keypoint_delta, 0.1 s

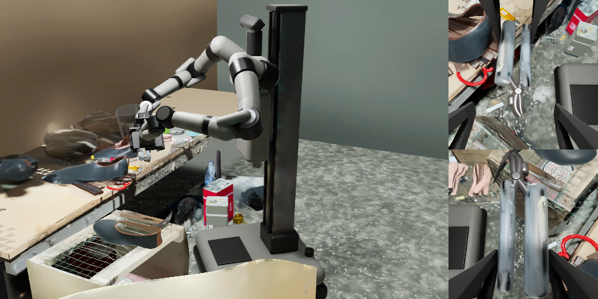R -322 659 1785, 17 72 -67, -97 0 -24, 47. L -290 611 1672, -16 71 68, 97 -1 24, 75. Base. Camera 796, 0 34 94, 100 0 0

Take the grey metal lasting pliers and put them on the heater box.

R500500500457500490542500510 L497504509502502502493498500
